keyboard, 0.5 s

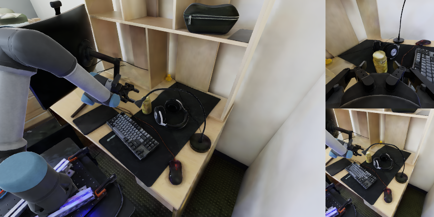R -172 566 756, 90 41 -10, -17 13 -98, 85. Camera 697, 0 66 75, 100 0 0

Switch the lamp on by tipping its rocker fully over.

> d1 r2 x4
